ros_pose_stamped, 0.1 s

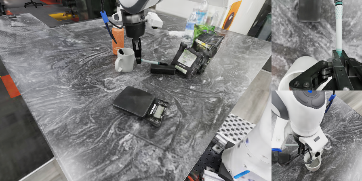R 543 -34 89, -17 -8 -98, -62 78 4, 9. Camera 221 469 420, 41 -64 -65, -81 -59 6
pose: {position: {x: 0.5433, y: -0.0335, z: 0.0889}, orientation: {x: 0.329, y: -0.939, z: 0.010, w: 0.095}}
gripper: {position: 0.0086}

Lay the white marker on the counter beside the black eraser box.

pose: {position: {x: 0.5156, y: -0.0490, z: 0.0562}, orientation: {x: 0.294, y: -0.948, z: 0.033, w: 0.115}}
gripper: {position: 0.0005}
